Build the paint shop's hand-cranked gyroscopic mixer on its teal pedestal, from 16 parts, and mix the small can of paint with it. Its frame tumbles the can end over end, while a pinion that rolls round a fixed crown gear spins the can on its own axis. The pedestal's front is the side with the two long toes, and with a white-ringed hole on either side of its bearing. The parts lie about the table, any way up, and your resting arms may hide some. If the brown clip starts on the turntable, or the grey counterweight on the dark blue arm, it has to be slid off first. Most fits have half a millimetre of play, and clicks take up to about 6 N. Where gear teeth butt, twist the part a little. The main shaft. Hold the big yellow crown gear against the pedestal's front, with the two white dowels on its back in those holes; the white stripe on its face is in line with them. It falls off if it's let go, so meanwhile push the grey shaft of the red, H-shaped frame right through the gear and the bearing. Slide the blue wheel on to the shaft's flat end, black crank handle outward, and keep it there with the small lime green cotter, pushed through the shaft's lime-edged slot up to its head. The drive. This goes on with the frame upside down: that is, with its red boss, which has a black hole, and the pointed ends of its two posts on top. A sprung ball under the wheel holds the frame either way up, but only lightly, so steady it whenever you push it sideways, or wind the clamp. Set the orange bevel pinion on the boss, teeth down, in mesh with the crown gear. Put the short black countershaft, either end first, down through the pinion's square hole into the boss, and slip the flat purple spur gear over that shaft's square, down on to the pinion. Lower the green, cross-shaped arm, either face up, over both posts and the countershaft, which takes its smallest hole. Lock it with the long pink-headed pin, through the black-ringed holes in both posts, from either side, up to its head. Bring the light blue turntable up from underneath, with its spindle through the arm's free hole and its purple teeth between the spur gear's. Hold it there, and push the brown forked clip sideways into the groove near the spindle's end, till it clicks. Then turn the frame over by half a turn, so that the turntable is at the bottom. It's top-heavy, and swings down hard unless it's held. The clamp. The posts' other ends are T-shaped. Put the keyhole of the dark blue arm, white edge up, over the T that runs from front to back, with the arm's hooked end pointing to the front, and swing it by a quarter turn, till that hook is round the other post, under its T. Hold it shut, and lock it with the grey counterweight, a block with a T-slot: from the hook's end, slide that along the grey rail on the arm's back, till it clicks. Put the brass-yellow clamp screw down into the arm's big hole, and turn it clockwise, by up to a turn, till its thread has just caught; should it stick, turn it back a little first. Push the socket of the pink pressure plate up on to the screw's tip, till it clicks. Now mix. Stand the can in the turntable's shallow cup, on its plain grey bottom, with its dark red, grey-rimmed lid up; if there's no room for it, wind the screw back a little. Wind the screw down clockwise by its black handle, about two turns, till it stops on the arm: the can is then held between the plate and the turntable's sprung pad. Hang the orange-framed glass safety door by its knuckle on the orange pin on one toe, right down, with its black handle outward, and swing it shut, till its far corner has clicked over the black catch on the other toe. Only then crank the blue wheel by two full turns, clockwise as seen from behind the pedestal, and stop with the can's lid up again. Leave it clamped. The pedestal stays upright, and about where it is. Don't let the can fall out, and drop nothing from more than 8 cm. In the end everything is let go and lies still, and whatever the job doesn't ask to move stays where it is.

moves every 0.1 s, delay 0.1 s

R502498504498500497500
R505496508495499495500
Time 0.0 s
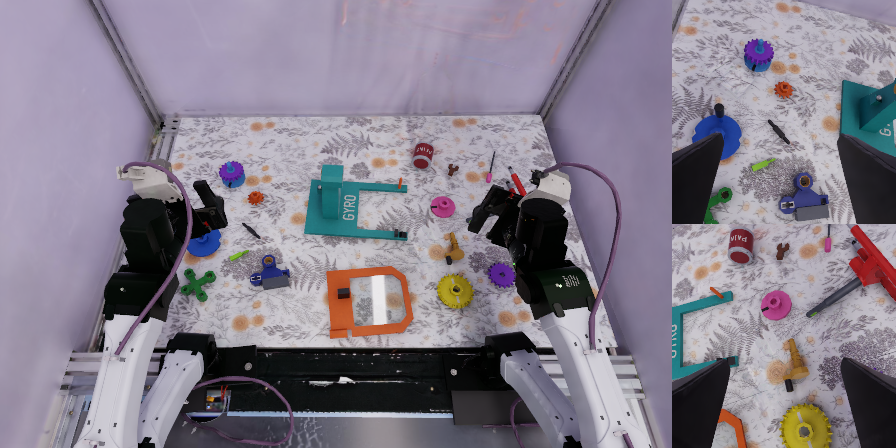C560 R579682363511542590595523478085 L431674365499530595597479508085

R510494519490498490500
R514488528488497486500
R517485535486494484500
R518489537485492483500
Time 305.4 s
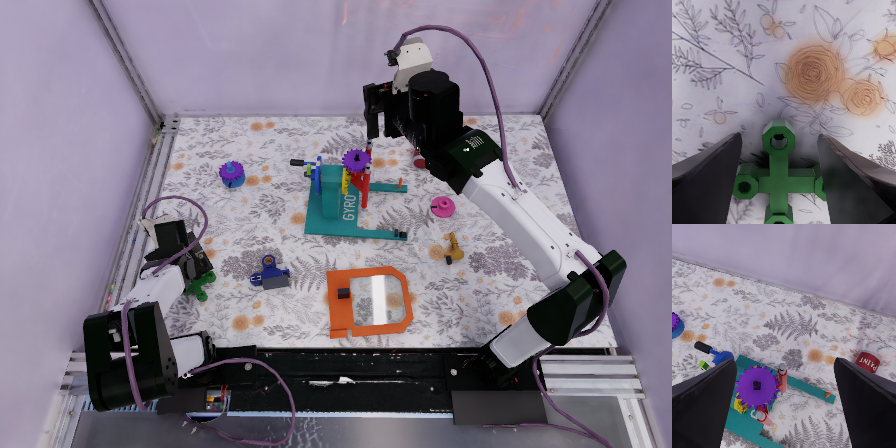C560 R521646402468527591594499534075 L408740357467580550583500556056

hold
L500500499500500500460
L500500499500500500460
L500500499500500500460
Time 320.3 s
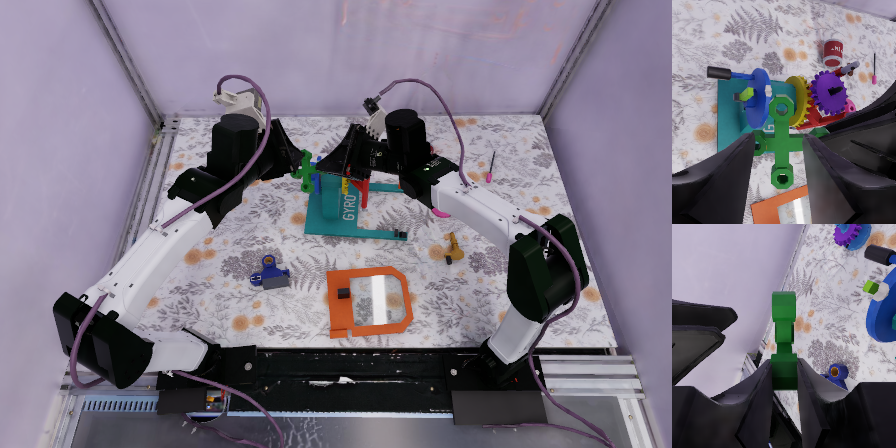C560 R491674390415528545546582534018 L476668389533543584589455487035

R535470528487503521490
R535470525487501523490
R525476516489498519490
R526489513489497518490
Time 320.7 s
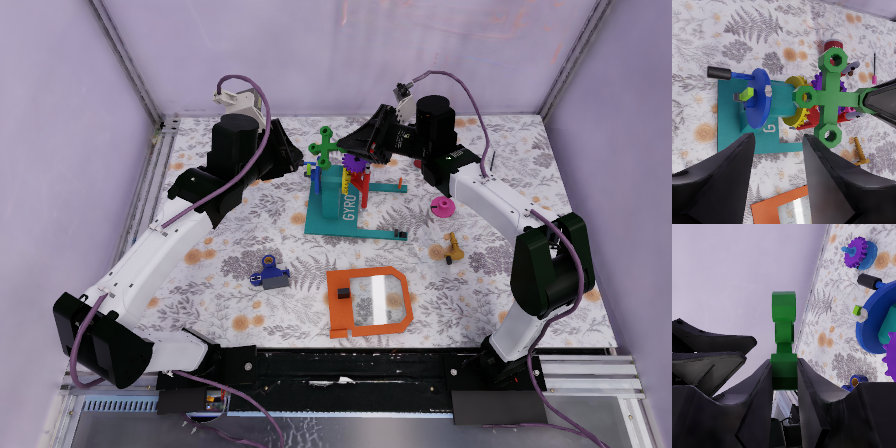C560 R504665399414517549531592523018 L476668389533543584589455487035

R529503513488496518490
R529512513488496516490
R534519514488497515490
R531519510489496513490
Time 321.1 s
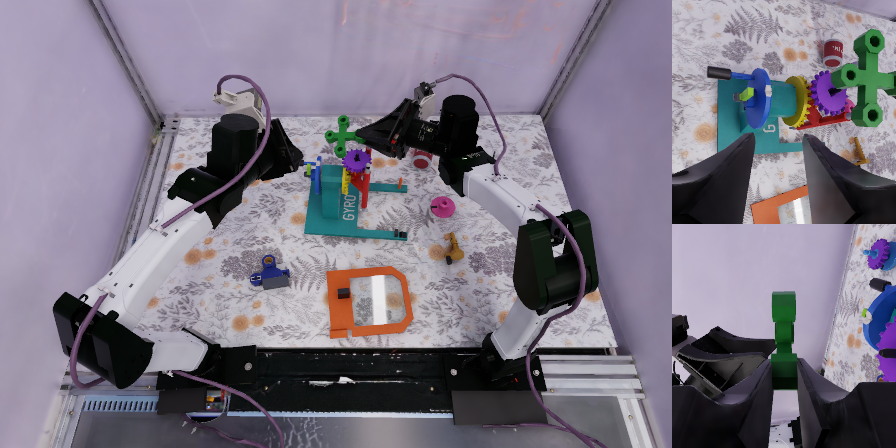C560 R513666403413509548517598513018 L476668389533543584589455487035

R528517505491495512490
R525514505493495511490
R517511504495496508490
R513513502496496506490
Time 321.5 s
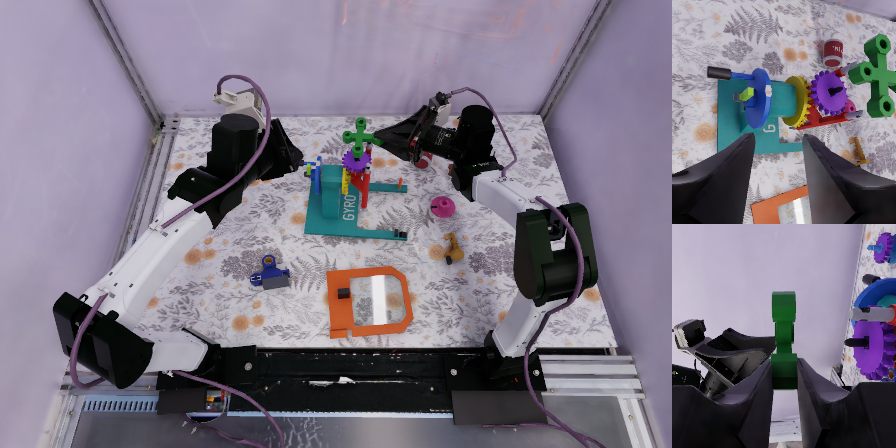C560 R521670404411503546506600506018 L476668389533543584589455487035

R510515501496497505490
R510517502496497504490
R510519504495498503490
R510519505495499502490
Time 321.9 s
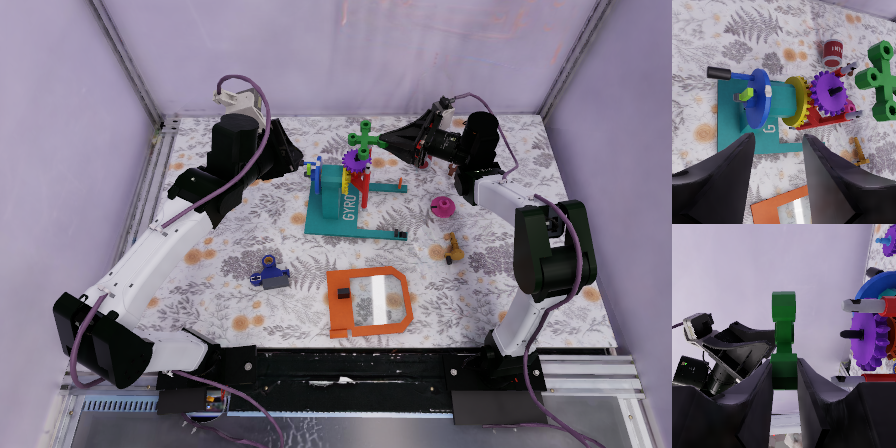C560 R523671403410500544502600505018 L476667389533542584589455487035

R509517505496499502490
R507519505496499501490
R506520505496499501490
R505519505496499500490
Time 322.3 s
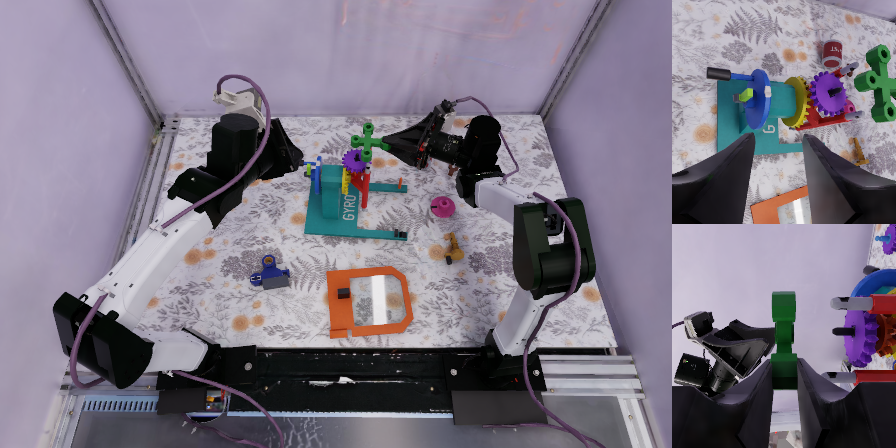C560 R524673403410499544501600505018 L476667389533542584589455487035

R505517505496500500490
R505514506497500500490
R505513506497500500490
R505513506496500500490
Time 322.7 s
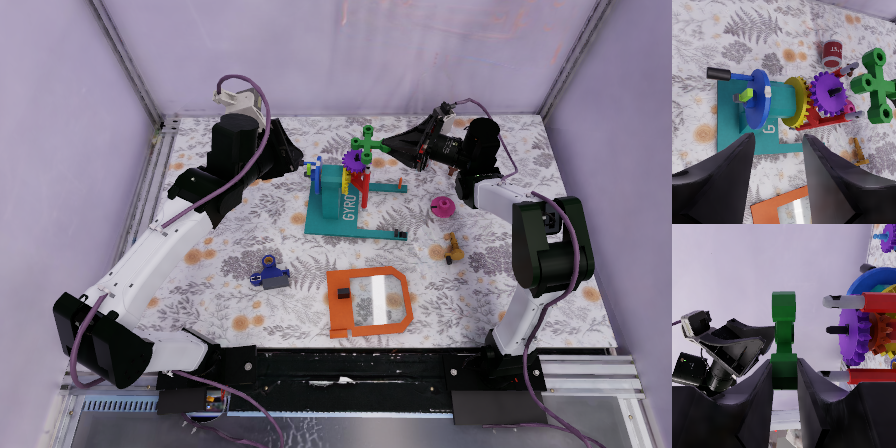C560 R524674403410499543501600505018 L476667389533542584589455487035

R505514506496500500490
R504512505496500500490
R503508503
hold
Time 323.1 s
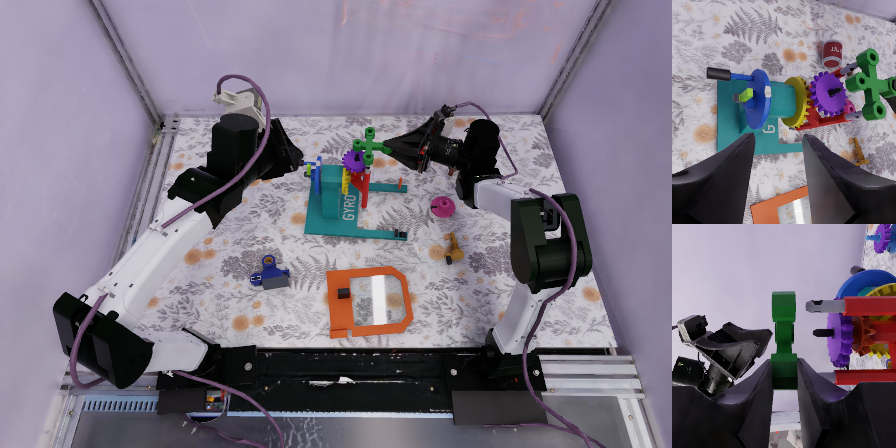C560 R525678405410500544501600502018 L476667389533542584589455487035

R500498499
hold
hold
hold
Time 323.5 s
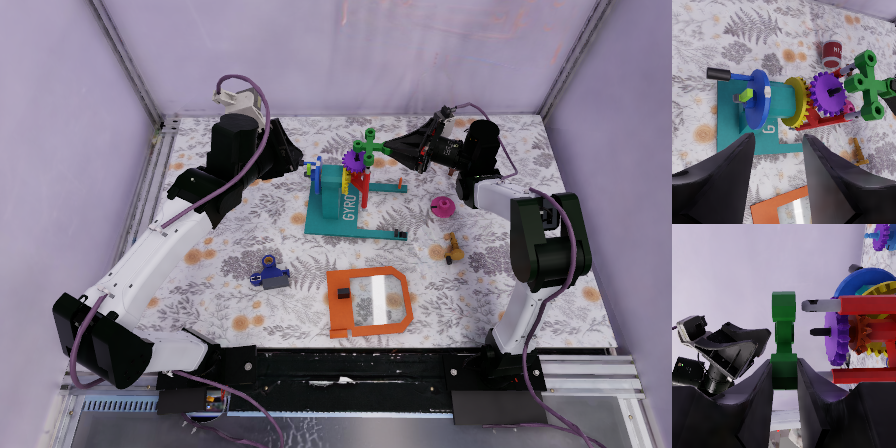C560 R525678404410500543501600501018 L476667389533542584588455487035

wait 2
L507508496500499504500
L514515493500499507500
L522525486501498512500
L527535482501497517500
L522539483501495518500
L523536493503493519500
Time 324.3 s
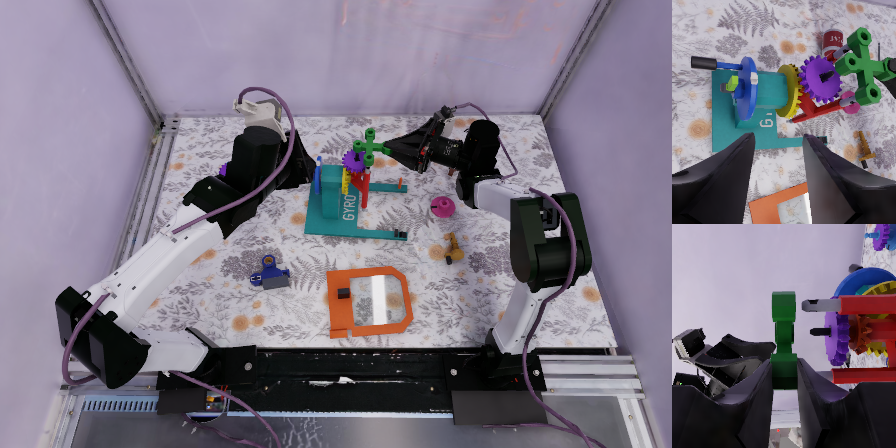C560 R525678404410500543501600501018 L485672383531543585592464484035

L526534504504491519500
L526532509503492518500
L530530511503493517500
L531518513506493514500
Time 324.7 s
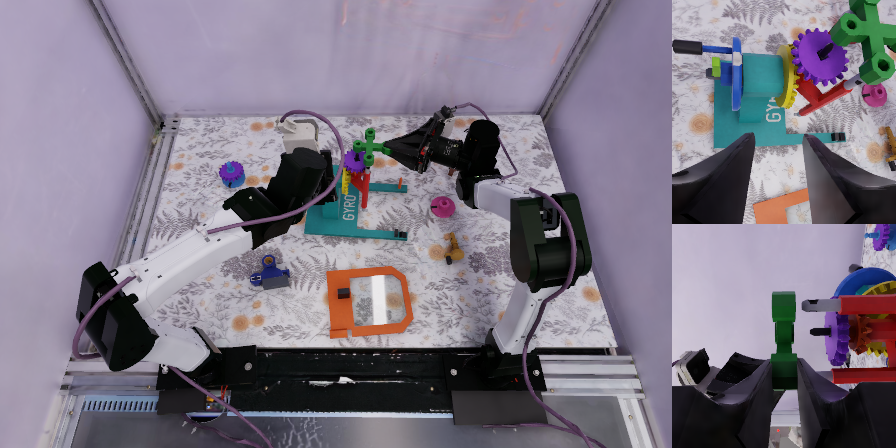C560 R525678404410500543501600501018 L493681382523546586597478486035

L536511514508494512500
L540515511508495512500
L539521509507495513500
L536523506506495513500
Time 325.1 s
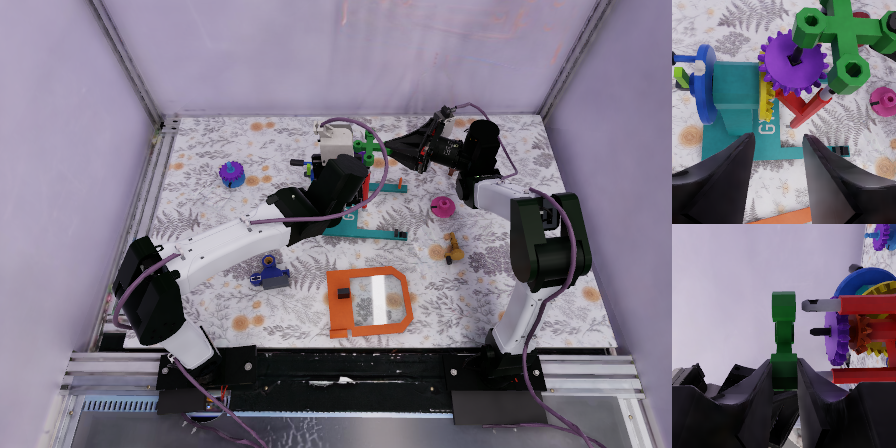C560 R525678404410500543501600501018 L507686386516542589599490488035

L527524510506495511500
L518523513505496509500
L509519513504496507500
L505516513503497505500
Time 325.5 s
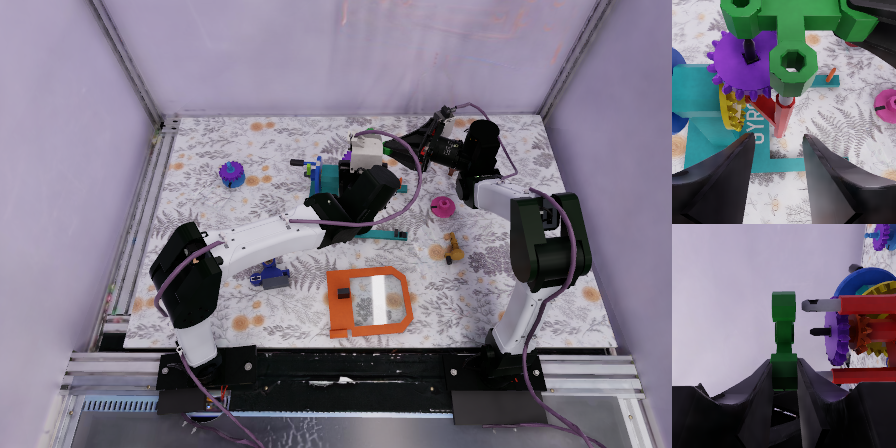C560 R525678404410500543501600501018 L514693389511540591599498489035

L503513513502497504500
L501514513502498503500
L499515513501497503500
L498516512500497504500
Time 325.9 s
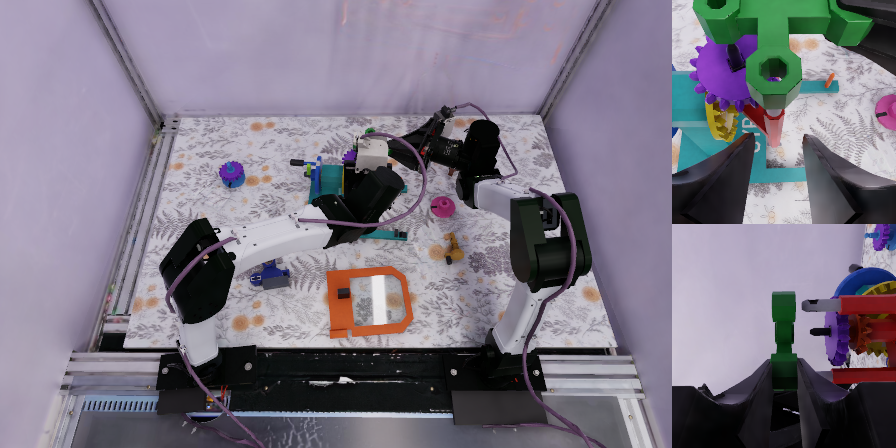C560 R525678404410500543501600501018 L516694392511538592599497489035

L498519510499498504500
L499520509499498505500
L499517507499499504500
L500516506499499504500
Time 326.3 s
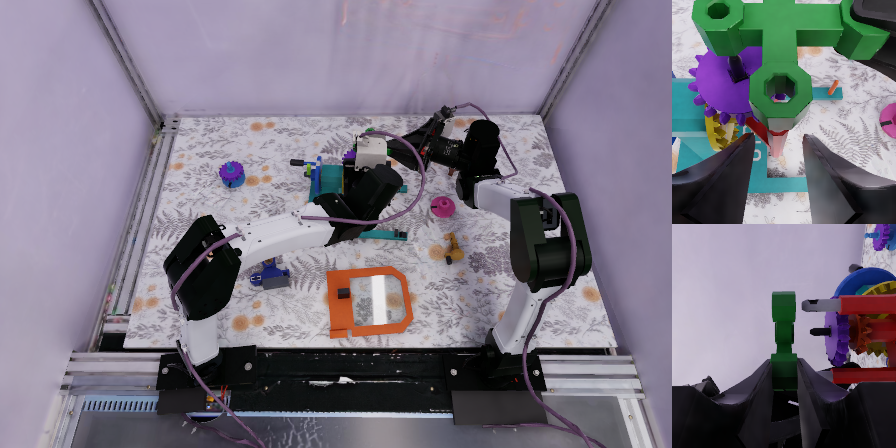C560 R525678404410500543501600501018 L516696394510537592599498490035

L499516505499499504500
L500516504499499504500
L499517503498499504500
L499517502498499505500
